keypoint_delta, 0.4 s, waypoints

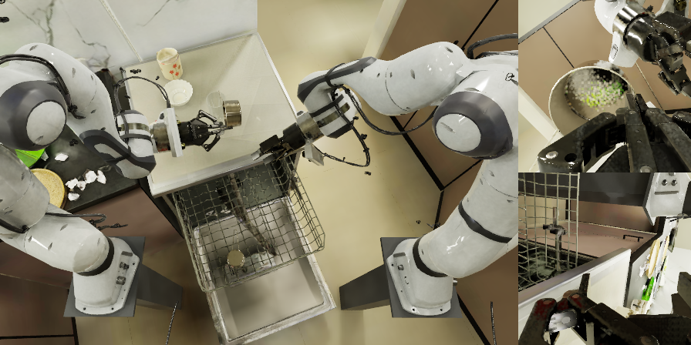R 2 944 485, -81 48 -34, -41 -87 -27, 87. L -90 872 563, 97 7 23, 16 53 -83, 4. Camera 1051, 0 91 42, 100 0 0

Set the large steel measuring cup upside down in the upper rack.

R558475587435425486493409548 L524513490500474511498479503
